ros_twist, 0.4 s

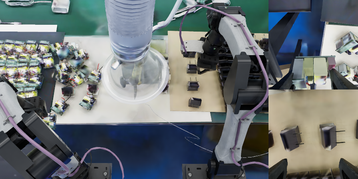R 392 -203 93, -8 13 -99, 98 -14 -10, 68. L 159 349 107, 0 -23 -97, 100 7 -2, 43. Camera -86 44 909, 41 0 -91, 1 -100 0

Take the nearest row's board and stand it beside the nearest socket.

right_twist: {linear: {x: -0.249, y: -0.032, z: 0.010}, angular: {x: -0.32, y: 0.08, z: -0.18}}
right_gripper: {position: 0.068}
left_twist: {linear: {x: -0.052, y: -0.156, z: -0.003}, angular: {x: 0.21, y: -0.02, z: -0.55}}
left_gripper: {position: 0.032}
